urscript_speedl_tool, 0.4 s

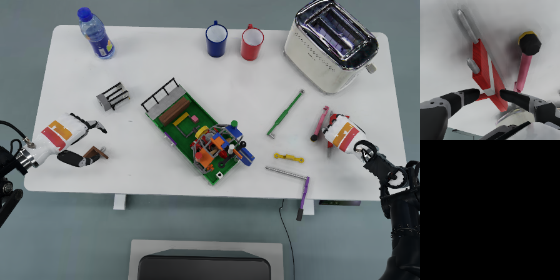R 397 976 320, 17 86 47, -87 -9 49, 22, tips -8 109 204, -9 155 207, -16 119 145, -37 123 145, -55 128 144. L -290 799 233, 55 83 -4, 39 -22 89, 63, tips -16 104 186, -13 192 188, 1 134 131, 21 141 129, 39 150 128. Camera 1023, 0 96 29, 100 0 0

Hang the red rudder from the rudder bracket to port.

speedl(in_tool([-0.001, -0.001, 0.011, -0.01, -0.01, -0.03]), a=5) # right
rq_move(255) # right
set_thumb([0.000, 0.016, -0.004]) # right
set_index([0.001, -0.015, -0.007]) # right
set_middle([0.000, 0.000, 0.000]) # right
set_ring([0.000, 0.000, 0.000]) # right
set_little([0.000, 0.000, 0.000]) # right
speedl(in_tool([0.000, 0.000, 0.000, 0.00, 0.00, 0.00]), a=5) # left
rq_move(73) # left
set_thumb([0.000, 0.000, 0.000]) # left
set_index([0.000, 0.000, 0.000]) # left
set_middle([0.000, 0.000, 0.000]) # left
set_ring([0.000, 0.000, 0.000]) # left
set_little([0.000, 0.000, 0.000]) # left
